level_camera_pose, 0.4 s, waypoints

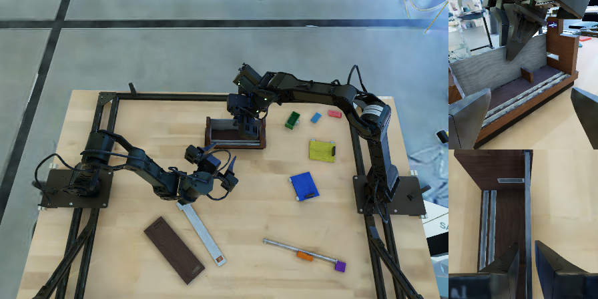R 40 934 534, -48 88 1, 2 0 100, 14. L -4 940 419, 56 20 80, 80 13 -59, 72. Camera 1023, 0 91 42, 100 0 0
R510734383452588501502500600014 L499735355556520580580513441072

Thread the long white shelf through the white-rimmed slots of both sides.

R511730383452588501502500600013 L504740345562550560533553422060
